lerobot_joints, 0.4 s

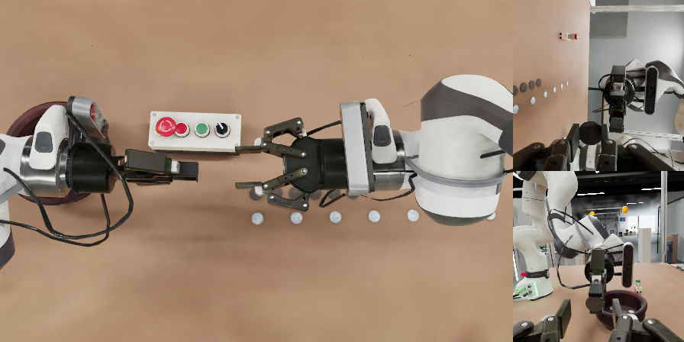R joints 22 7 -1 -142 105 102 -148, 389 -103 266, -5 100 -5, 100 5 -2, 50. L joints -36 16 -5 -131 -120 117 60, 386 -23 237, 0 -99 -10, 4 -10 99, 27. Camera 267 -113 892, 18 -2 -98, 2 -100 2
{"right_j1.pos": 22.3, "right_j2.pos": 7.2, "right_j3.pos": -0.6, "right_j4.pos": -141.9, "right_j5.pos": 105.4, "right_j6.pos": 101.8, "right_j7.pos": -147.9, "right_grip.pos": 57, "left_j1.pos": -36.1, "left_j2.pos": 16.2, "left_j3.pos": -4.6, "left_j4.pos": -131.2, "left_j5.pos": -119.7, "left_j6.pos": 116.7, "left_j7.pos": 59.9, "left_grip.pos": 31}

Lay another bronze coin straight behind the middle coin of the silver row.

{"right_j1.pos": 24.0, "right_j2.pos": 11.3, "right_j3.pos": 1.1, "right_j4.pos": -138.3, "right_j5.pos": 110.5, "right_j6.pos": 103.2, "right_j7.pos": -150.6, "right_grip.pos": 57, "left_j1.pos": -35.9, "left_j2.pos": 18.9, "left_j3.pos": -5.1, "left_j4.pos": -127.6, "left_j5.pos": -123.5, "left_j6.pos": 113.4, "left_j7.pos": 63.6, "left_grip.pos": 0}
